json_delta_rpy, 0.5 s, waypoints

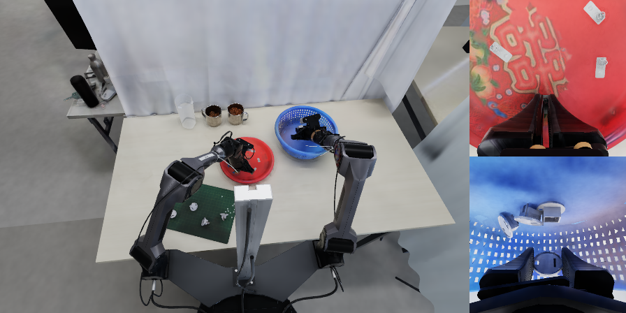R 538 -320 67, 77 20 -60, -25 97 0, 33. L 374 -17 21, 15 -14 -98, -63 -77 1, 8. Camera -161 35 972, 53 -3 -85, -6 -100 0

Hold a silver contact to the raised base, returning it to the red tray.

{"right": {"position": {"x": -3.6, "y": -12.9, "z": -13.4}, "rotation": {"roll": -0.6, "pitch": 1.8, "yaw": -1.7}, "grip": 0.50}, "left": {"position": {"x": 0.1, "y": -1.1, "z": 2.0}, "rotation": {"roll": 0.0, "pitch": -0.1, "yaw": 0.0}, "grip": 0.25}}
